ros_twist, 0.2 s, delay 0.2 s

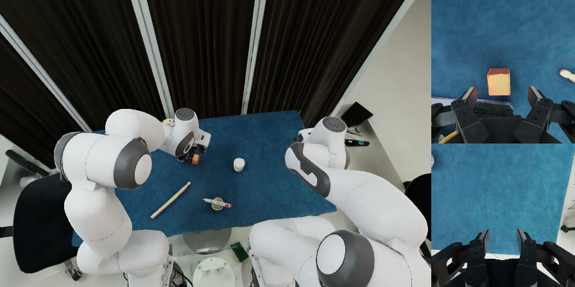R 286 -400 193, 0 0 -100, 15 -99 0, 39. L 449 56 79, 0 -1 -100, -94 34 -1, 71. Camera -112 -14 1137, 50 -3 -86, -8 -100 0

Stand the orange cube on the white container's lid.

right_twist: {linear: {x: 0.000, y: 0.000, z: 0.000}, angular: {x: 0.00, y: 0.00, z: 0.00}}
right_gripper: {position: 0.040}
left_twist: {linear: {x: 0.000, y: 0.002, z: -0.050}, angular: {x: 0.00, y: 0.00, z: 0.00}}
left_gripper: {position: 0.072}
